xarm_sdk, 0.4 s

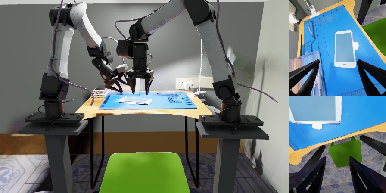R 169 13 93, 0 1 -100, -24 -97 -1, 55. L 328 110 75, -7 -72 -70, -96 24 -15, 89. Camera -677 -64 316, 96 7 -28, 7 -100 -1
right.set_servo_cartesian([169.1, 13.4, 92.8, -179.6, 0.0, -14.0])
right.set_gripper_position(518)
left.set_servo_cartesian([327.9, 109.6, 74.6, -167.9, -44.7, -112.7])
left.set_gripper_position(847)

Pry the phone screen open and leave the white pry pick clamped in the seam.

right.set_servo_cartesian([166.1, 9.7, 97.5, -180.0, 0.2, -14.2])
right.set_gripper_position(512)
left.set_servo_cartesian([327.2, 109.6, 74.6, -168.2, -44.6, -112.4])
left.set_gripper_position(849)
